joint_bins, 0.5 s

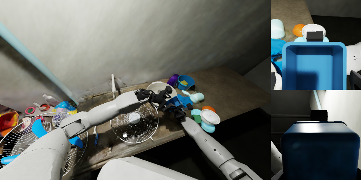R joints -19 -36 50 76 -101 16 95, 476 -110 281, -3 58 82, 93 32 -19, 69. L joints 25 37 -48 -114 47 33 20, 478 -88 315, 22 -91 -34, -94 -30 19, 89. Torso joints -47. Base. Head 15 52. Camera 143 73 811, 59 16 -79, 26 -97 0

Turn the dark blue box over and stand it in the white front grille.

128 128 128 128 128 128 128 80 130 122 125 132 126 128 127 255 128 128 128 128 128 128
